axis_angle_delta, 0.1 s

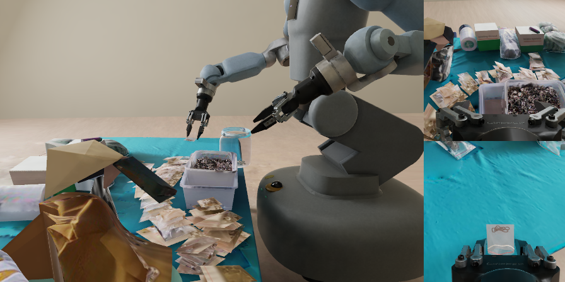R 409 -318 17, 30 49 -82, 85 -52 0, 48. L 294 329 199, 77 -23 -59, -25 -97 4, 104. Camera 458 1106 375, -9 -96 -26, -100 9 0

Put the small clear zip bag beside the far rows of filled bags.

right position: 0.1 0.1 0.2; gripper: 0.3
